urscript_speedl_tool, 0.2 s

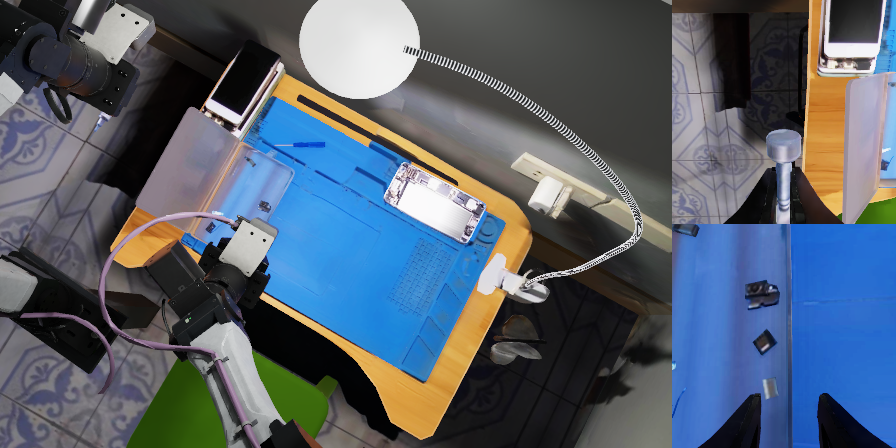R -134 951 105, 23 79 57, 87 10 -49, 28. L -288 776 302, 9 98 17, 87 0 -50, 6. Camera 975, 0 99 15, 100 0 0

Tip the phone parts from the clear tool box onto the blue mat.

speedl(in_tool([-0.003, 0.002, 0.002, 0.00, 0.00, 0.00]), a=5) # right
rq_move(175) # right
speedl(in_tool([0.000, 0.000, 0.000, 0.00, 0.00, 0.00]), a=5) # left
rq_move(255) # left
